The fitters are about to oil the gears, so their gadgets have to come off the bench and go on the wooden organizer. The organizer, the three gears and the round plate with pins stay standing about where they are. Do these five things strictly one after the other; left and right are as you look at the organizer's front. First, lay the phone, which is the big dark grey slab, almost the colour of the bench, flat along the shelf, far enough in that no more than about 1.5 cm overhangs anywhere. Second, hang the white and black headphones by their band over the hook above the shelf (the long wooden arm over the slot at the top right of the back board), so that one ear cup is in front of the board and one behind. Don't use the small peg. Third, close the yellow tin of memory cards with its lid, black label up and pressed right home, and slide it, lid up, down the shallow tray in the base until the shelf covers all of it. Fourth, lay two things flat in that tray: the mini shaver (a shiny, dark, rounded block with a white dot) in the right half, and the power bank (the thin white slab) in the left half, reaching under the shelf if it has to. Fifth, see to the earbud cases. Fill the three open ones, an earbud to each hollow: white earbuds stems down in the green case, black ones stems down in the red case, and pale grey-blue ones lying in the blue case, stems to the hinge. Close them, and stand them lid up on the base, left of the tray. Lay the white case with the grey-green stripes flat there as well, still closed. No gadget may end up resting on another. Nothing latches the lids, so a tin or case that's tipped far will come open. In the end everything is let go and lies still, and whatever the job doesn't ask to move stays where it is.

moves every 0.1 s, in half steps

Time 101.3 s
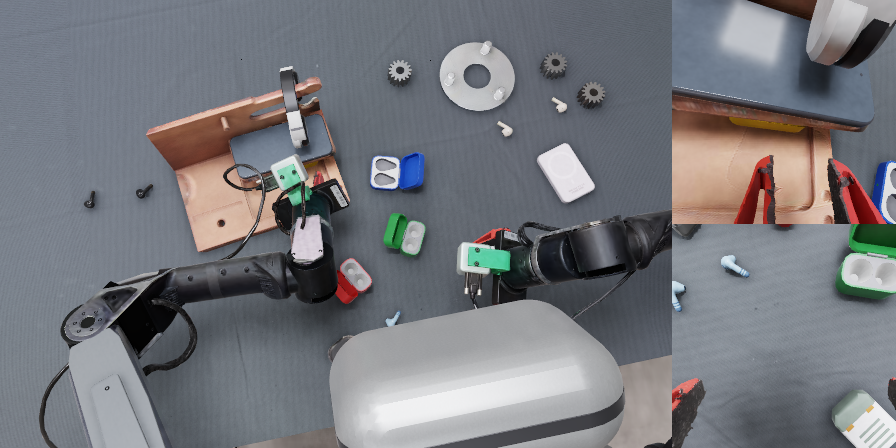C576 R554734286455589501512505599098 L491738330497563577591470529027

L492502498
L494502499
L494502501
L494502501
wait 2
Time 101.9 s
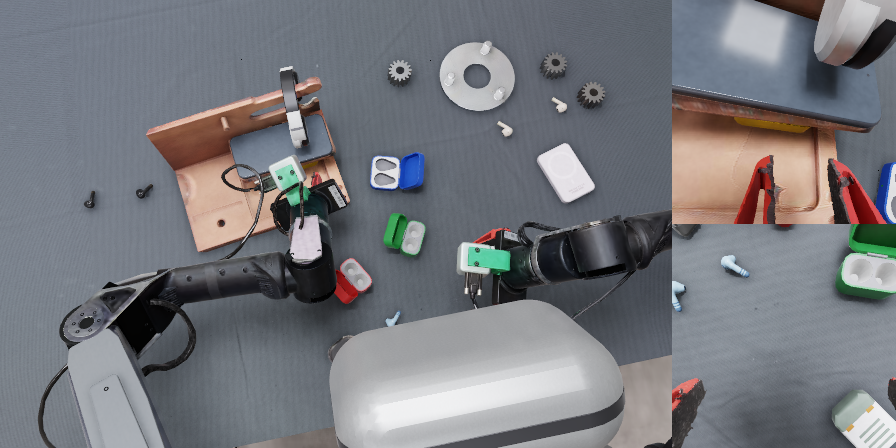C576 R554734286455589501512505599098 L490739330496564577591470530027

hold
hold
L490488498500500500540
L482474497500500500540
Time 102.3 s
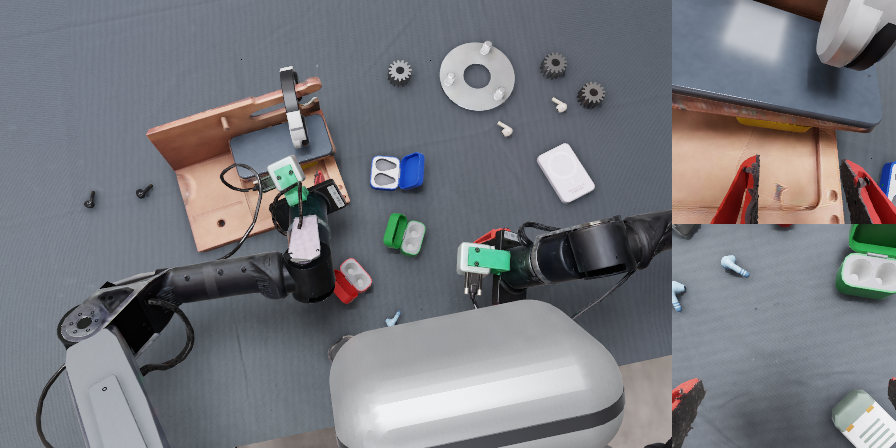C576 R554734286455589501512505599098 L489737329496564577591470530050

L466456496502500500540
L458446494502500500539
L447434492500498500526
L443428491500498502510
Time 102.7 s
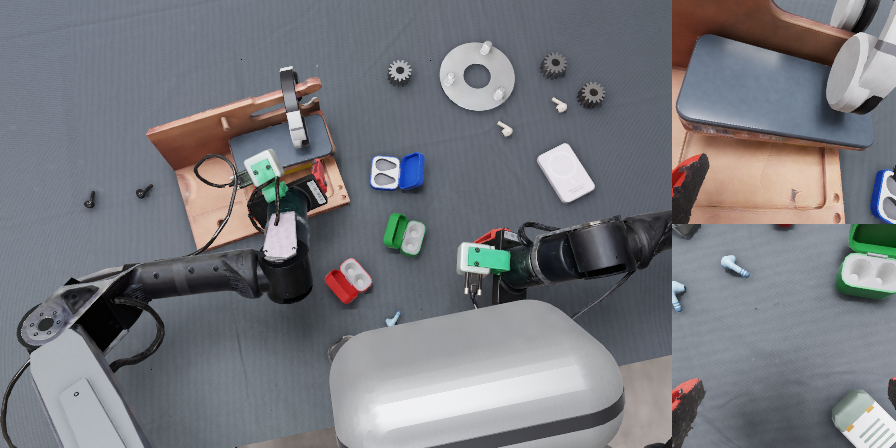C576 R554734286455589501512505599098 L482726328496564577591470530098

L462452497
L484484499
L499504496
L503504496
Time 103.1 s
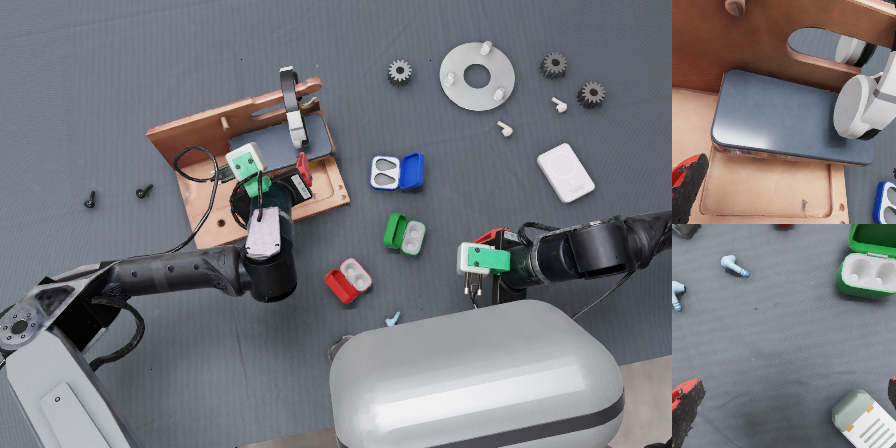C576 R554734286455589501512505599098 L477722328495563577591471530098

L505504497
L505504497
L502502498
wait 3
L467508502500492498500
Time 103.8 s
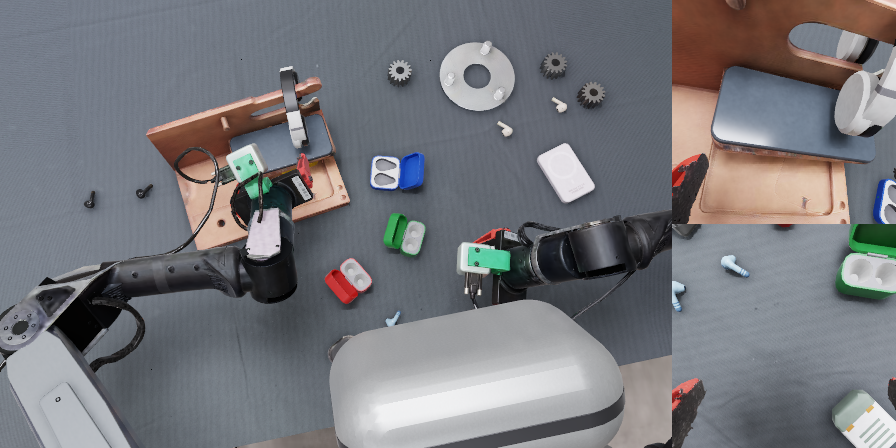C576 R554734286455589501512505599098 L477722327495564577590470531098

L380526501498468498500
L266546490496440499500
L179550463497420504500
L278528466499448506500
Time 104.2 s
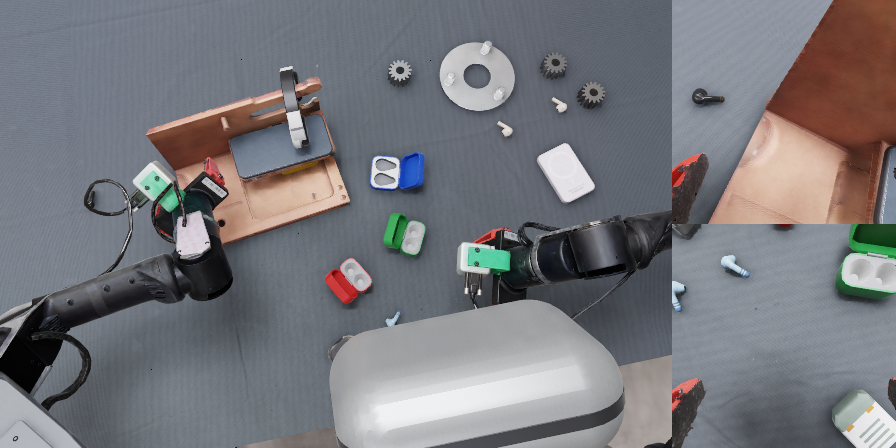C576 R554734286455589501512505599098 L443729325472565570574468559098

L287518445499450506500
L291510432504448503500
L296506426502452509500
L396500458501476506500
